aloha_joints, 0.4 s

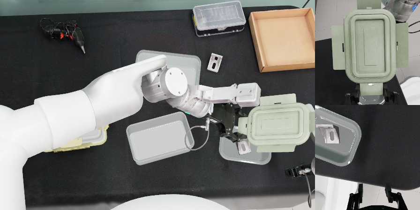R joints 79 90 -99 -119 111 56 -32, 310 -361 86, 18 4 -98, 22 -97 1, 45. L joints -94 6 111 -72 -72 15 -37, 399 -198 191, -14 -75 -64, -98 18 0, 44. Camera 107 14 1055, 38 -1 -93, -4 -100 0
[-1.634, 0.107, 1.932, -1.255, -1.262, 0.254, -0.639, 0.64, 1.387, 1.579, -1.729, -2.084, 1.937, 0.975, -0.559, 0.64]

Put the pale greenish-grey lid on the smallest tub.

[-1.630, 0.107, 1.930, -1.253, -1.259, 0.253, -0.642, 0.00, 1.384, 1.576, -1.731, -2.081, 1.931, 0.974, -0.550, 0.66]
